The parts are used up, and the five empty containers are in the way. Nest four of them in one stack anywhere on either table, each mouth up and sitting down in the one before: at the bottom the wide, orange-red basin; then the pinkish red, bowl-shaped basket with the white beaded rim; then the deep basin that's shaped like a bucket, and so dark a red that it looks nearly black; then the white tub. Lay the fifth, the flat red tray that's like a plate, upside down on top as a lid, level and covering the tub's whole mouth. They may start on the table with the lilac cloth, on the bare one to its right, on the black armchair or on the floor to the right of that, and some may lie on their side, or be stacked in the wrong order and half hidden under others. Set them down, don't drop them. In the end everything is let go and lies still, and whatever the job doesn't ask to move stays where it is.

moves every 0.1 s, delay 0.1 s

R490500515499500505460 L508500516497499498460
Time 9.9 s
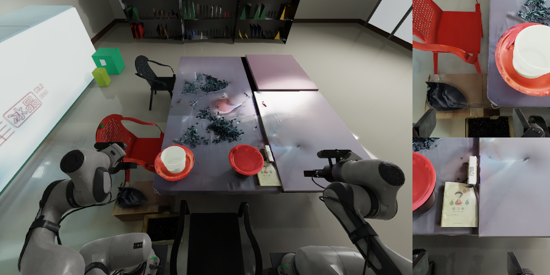C549 R630685351502588548600498500089e616637201 L400685361498587549600500503089e424635212

R481500530498500510460 L517500532494498496460
R466500553495501517460 L530500557489496494460
R456499572492501523460 L542498580485494491464
R451499586490501525470 L549499596482493490474
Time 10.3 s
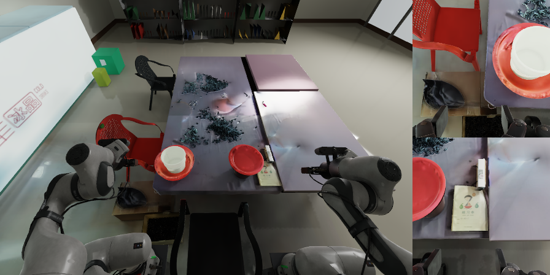C549 R623685357493587548600508500061e619632207 L403685367499590545600498506061e424628220

R451501595488501526480 L551502605480493489484
R452509597486502526490 L548521600477492489494
R454515597485502526500 L543538590476492488500
R465539581485501525500 L533562568476491489500
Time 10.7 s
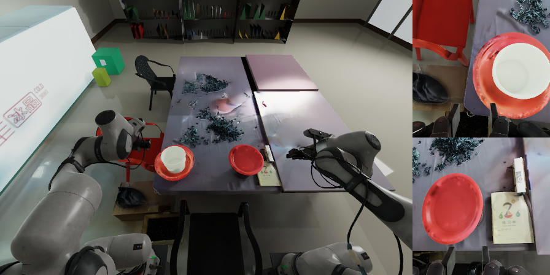C549 R607685378467586539593537497035e628616233 L416688391504596529599492513039e420612251

R475561565485500524500 L524579549477491489500
R486579546485499523500 L517576532481492491500
R492587533485499522500 L514565523484493492500
R496577526488499519500 L511537517490495495500
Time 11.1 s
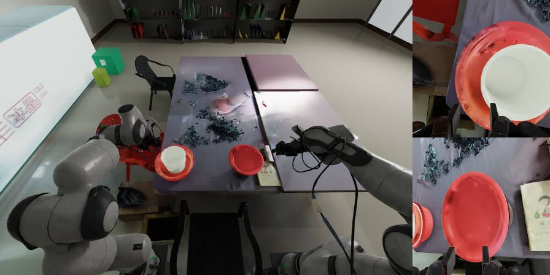C549 R598703394444579526579560488035e625609264 L422711403511599508597488523039e417609282

R497566524491498515500 L509514514495497496500
R498541521495498509500 L507498510499498498500
R499520518498498504500 L507491507
R499504514 L507490504
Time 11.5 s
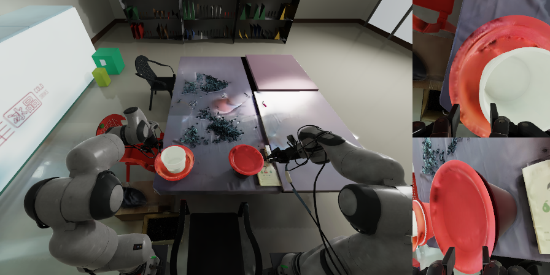C549 R597723397433572518569570481035e617611286 L423720406513599502596487525039e415611292

R500494510 L507492502
R500491507 L506494501
R500492505 L504496499
R501495503 L501498499
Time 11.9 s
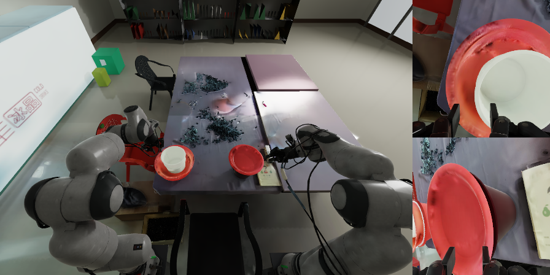C549 R597724400432571518569570482035e615613290 L424718408514599503596486526039e416611292

R501498502
hold
hold
R500502500
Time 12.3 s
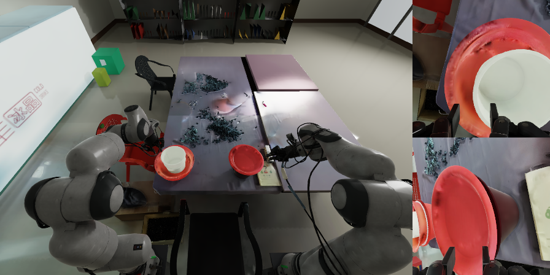C549 R597722400431570518568571483035e615613290 L425717407514599503595486526039e416611292

R500502500
hold
hold
hold
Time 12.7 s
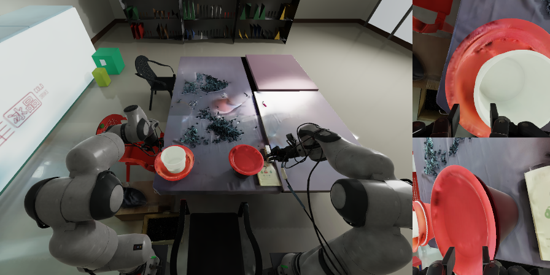C549 R597723400431570518568571482035e615613291 L424717407514599503595486527039e416611292

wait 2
R496513501 L503515498
R493526503 L506528497
R492536503 L508539496
R493534502 L506536500
R492529502 L505535503
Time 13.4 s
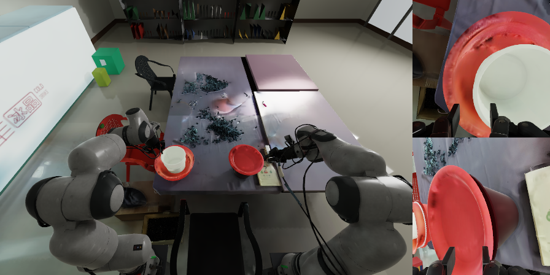C549 R595728401430570518567572483035e613614294 L426722405514599501595486526039e416611293

R492521504500500498500 L504531505
R492514505 L504528506
R493511506 L504526506
R494510506502501497500 L504523506
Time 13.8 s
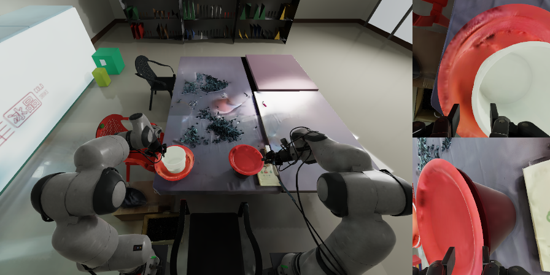C549 R592734401430570517567572483035e610616299 L427730405514599501595486527039e416612296

R496509505502501497500 L503520505
R496509504501501497500 L503518505
R496509504 L503517505
R496509504 L504517505
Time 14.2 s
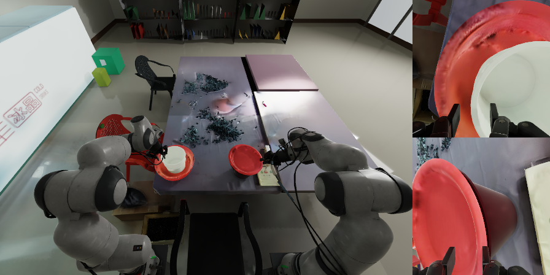C549 R590736402430570517568572483035e609617300 L427734405514599501595486527039e416613299

R496509504 L504516505
R498507504 L503513505
R499505503 L503511505
R500504503 L502508505
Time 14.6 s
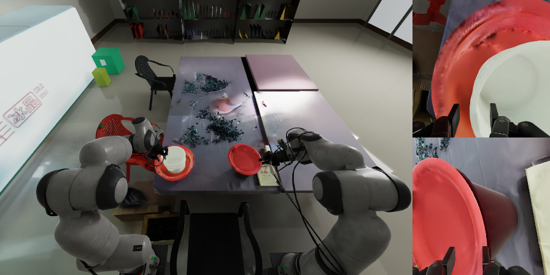C549 R589738402430570517568572483035e608618301 L428736405514599501595486527039e416613300

R500504502 L502507505
R500504502 L502507505
R500504501 L502507505
R500504500 L502507504
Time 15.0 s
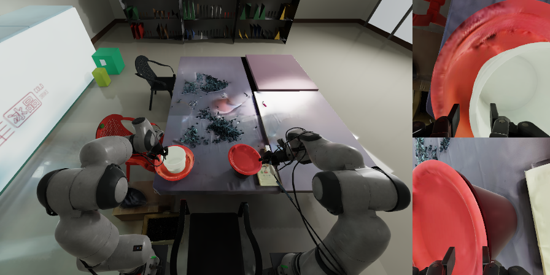C549 R590738403431570518568571483035e608618301 L428737406514599501595486527039e416613300

R500504499 L501505502
R499503498 L500503501
R499503498
R499503498 L498499500
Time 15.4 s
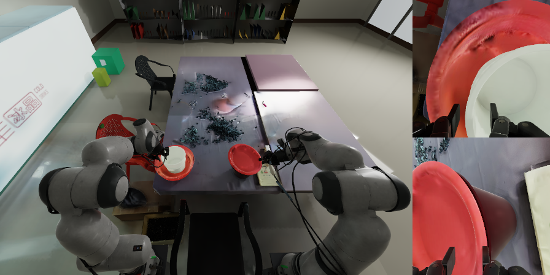C549 R590738403432571518569571483035e608618301 L429739407514599503595486526039e416613301

R499503498 L498499500
R499503498 L498499500
R499503498
R499503498
R499503498
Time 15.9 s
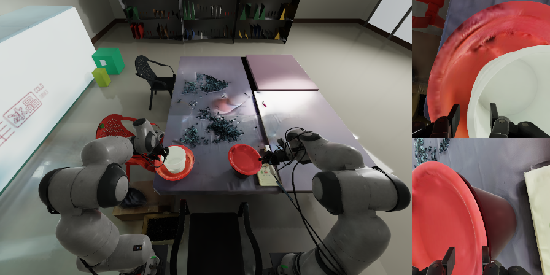C549 R590738403432571518569571483035e608618301 L428739407514599503595486527039e416613301

R499503498
R499503498500501500465 L500499499500500499460
R499503498500501500464 L500499499500500499460
R499503497500500500468 L500499499500500499463
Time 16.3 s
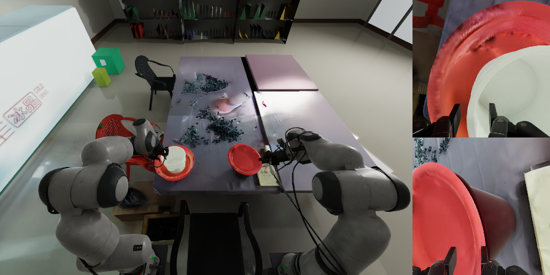C549 R590738404432571518569570483027e608618301 L428739407514599503595486527032e416613301

R500501497500500500478 L500499499500500500473
R501499497500500500488 L500499499500500500483
R502498499 L501499499500500500489
R501497499 L500499499500500500489
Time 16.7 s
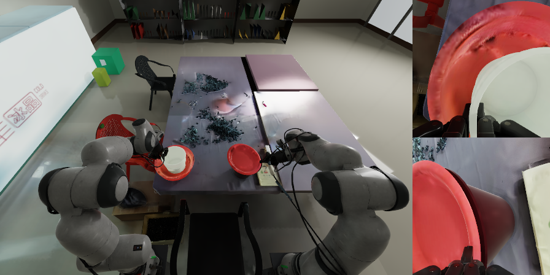C549 R589740403432572518569570483000e608618301 L428739407515599503595485527011e415613301

R501496499 L500499499500500500489
R501496499
R501496499
R501496499
R501496499
R501497499
R500498499
hold
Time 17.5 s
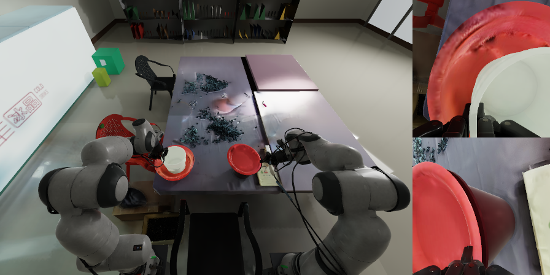C549 R589739403432571519569570483000e608618301 L428739407515599503595485527011e415613301

hold
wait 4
R507493498 L501486501
R514486496 L500472501
R523474493 L501452500
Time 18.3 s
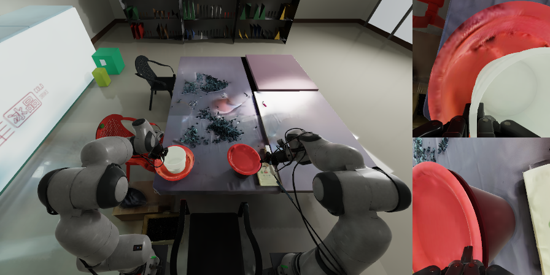C549 R590738403432571519569570483000e609617300 L428737406514599503595485527011e416613300

R529464490500500499500 L500436501
R511449489505500488500 L494436518499498500490
R492438488510500477500 L487443534499496501490
R465439489515499468500 L477466560498492501490
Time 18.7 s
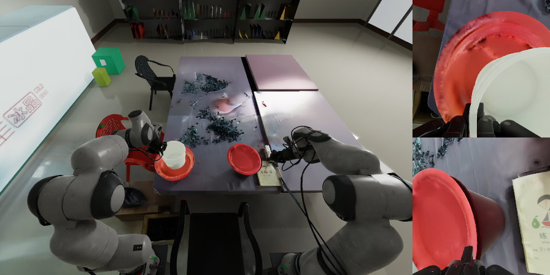C549 R599730402439576520576564486000e613614292 L429721408515599504595484526011e416611294

R443442488517499464500 L469487580497490502490
R434460486516498464500 L463503595496489503490
R450480487511499474500 L470513577496492503490
R457495490509500474500 L471516581496492503490
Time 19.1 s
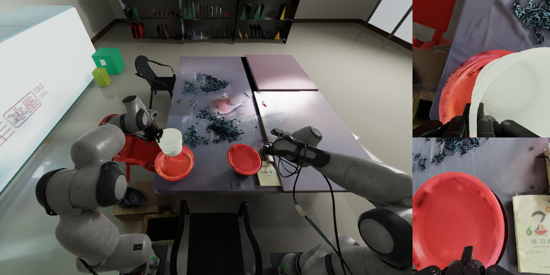C549 R584714400469590532594534497000e618609272 L422711425516598507593483532011e414614303

R476504496506502480500 L479514557496494503490
R472506499506502475500 L476517565496492504490
R476506501504502480500 L480515549497493504490
R462506500505501474500 L474522561497491505490
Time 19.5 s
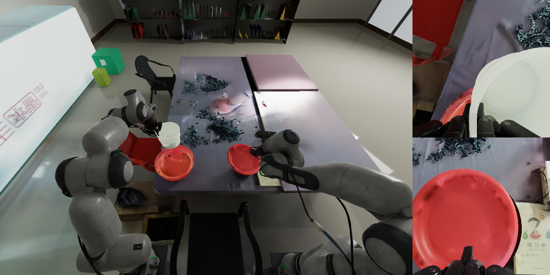C549 R572712396490591539599510502000e615608268 L417714441516599507591483537011e412623319

R452507501503501467500 L476547556497490505490
R441505503503502460500 L477571554497489505490
R431504506503502457500 L482581543497490505490
R426504510502503456500 L486580536498491505490
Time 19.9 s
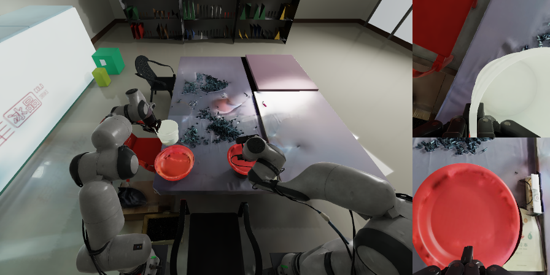C549 R559712391520588544597476505000e608609272 L412724453515599506588484544011e410633330

R426511513500503456500 L490555527499493505490
R427518514499504455500 L492530521500495505490
R434535515496506455500 L493511516501496505490
R440549515495508455500 L492503513501497505490
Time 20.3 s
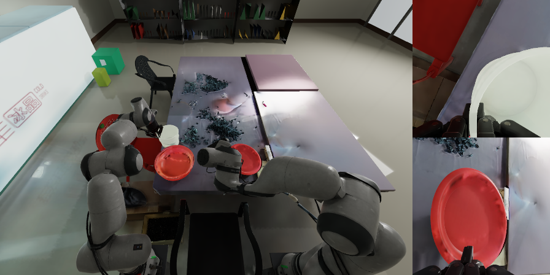C549 R538711389559566546572431507000e586620291 L411740458515599505586485548011e409643338

R451556514494508460500 L492503511501497505490
R460555515494508466500 L493506508500498505490
R473536515496507478500 L495508507500498504490
R485519512498507487500 L497508505500499503490
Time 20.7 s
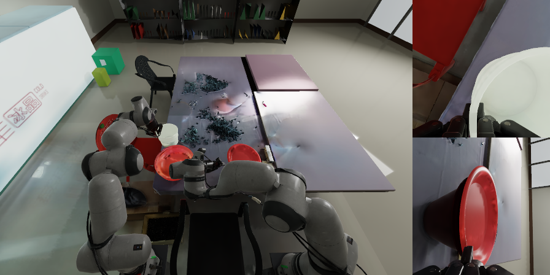C549 R527725389579545542546411508000e564640304 L410739459512599506586487550011e409643339

R493506509499505494500 L498506504
R496498507499504497500 L498503503
R498497504499503497500 L499500501
R499500502499502497500
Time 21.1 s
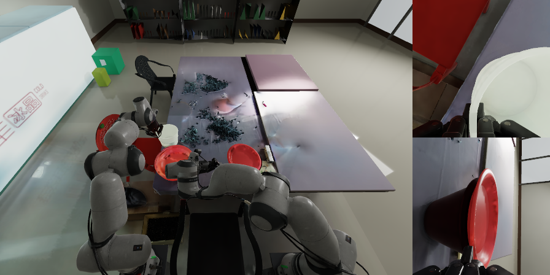C549 R524727392583540539540409508000e557651307 L410742461510599506586489550011e410645340

R499504501500502498500 L500498499
R498506500 L500498499
R498503500 L500499498
R499500501 L500499498
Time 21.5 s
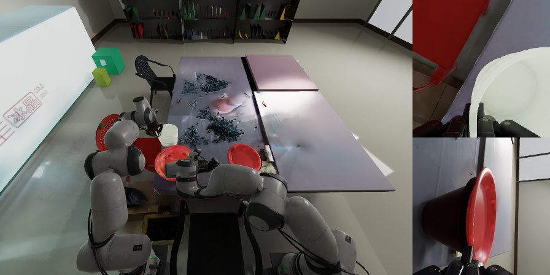C549 R524728392585538537538408507000e556654307 L409742461510599506586488550011e410645340

R500498501 L500499498
R501497501 L500499498
R501497500 L500499498
R501498499 L500499498
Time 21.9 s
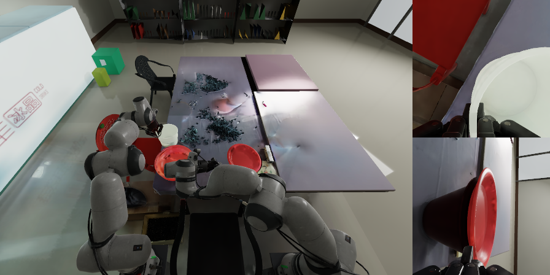C549 R524728392585538537539408507000e555655308 L409742461510599506586488550011e410645340

R502499499 L500499498
R502499499 L500499498
R514504505499500500523 L500508497500499499490
R526509511499500500523 L500517496501498499490
R534512516499499500520 L500523495502497499490
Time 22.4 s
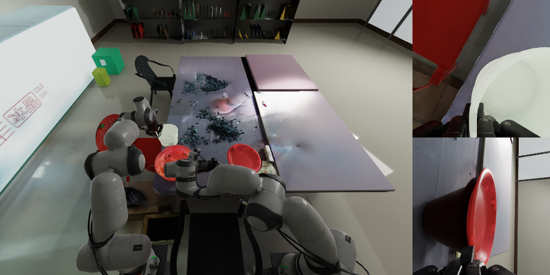C549 R525728392585538536538408507008e556655308 L409742461510599506586488550011e410645340

R529512514499499501510 L500521495501497499490
R527511512 L500519495
R522509509501498502500 L500516496
R519508507501497502500 L501514498
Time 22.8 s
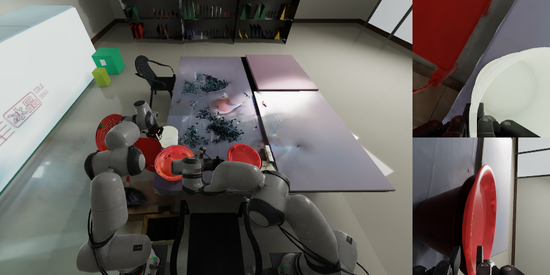C549 R533732397586537534537407508023e559653310 L409747460509599508585488551011e410645340

R517507506502497502500 L501514499
R515507505502498502500 L501514500
R513506504502498502500 L501513500
R511506504502498503500 L501512501
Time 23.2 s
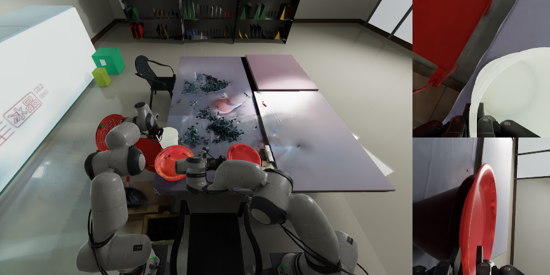C549 R538733399586537535536407509023e560651311 L409750460509599508585488551011e410646340

R511506504502498503500 L501512501
R511506504502498503500 L501511501
R510505503502498503500 L501511501
R507504502503499503500 L501509501
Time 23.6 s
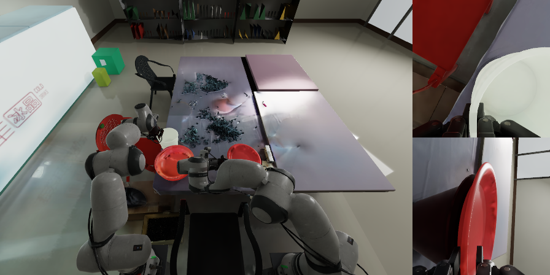C549 R540734400586537535536407509023e561651312 L409752459509599508585488552011e410646341

R505503501503499503500 L501507501
R503503501502498503500 L501506501
R502503501502498503500 L501506501
R502503501502498503500 L501505501
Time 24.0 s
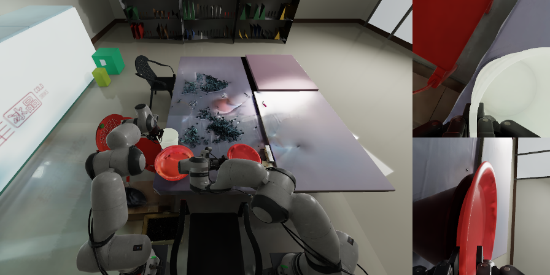C549 R541735400586537535536407509023e562650312 L409753459509599508585488552011e410647341

R503502500502499502500 L502504501
R502501500 L502502501
L502501501
L502500500
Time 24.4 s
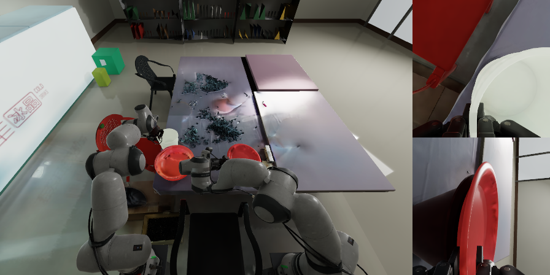C549 R542735400585538537538408507023e563648311 L409754460510599508584488553011e410647341

hold
hold
hold
R499501500500500500477 L501499500501500500519
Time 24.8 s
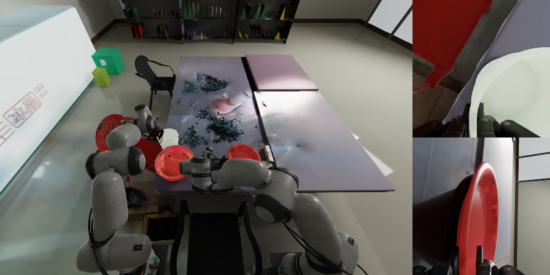C549 R542735400585538537538408507023e563648311 L409754460510599508584487553011e410647341

R499501500500500500477 L501499500501500500519
R499501500500500500481 L501500500501500500519
R500501500500500500491 L501500498500500500510
R500501500500500500492 L501501497
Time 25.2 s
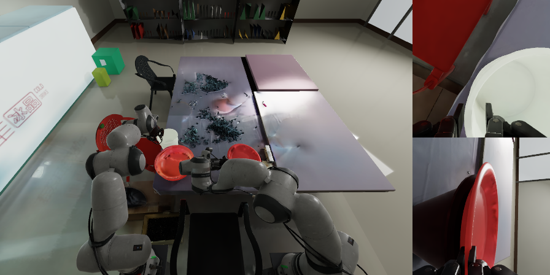C549 R542735400585538537538408507008e563648311 L409754460510599509584486553030e410647341

R500501500500500500492 L500501497
R500500500500500500492 L500500497
L500499498
L500499498
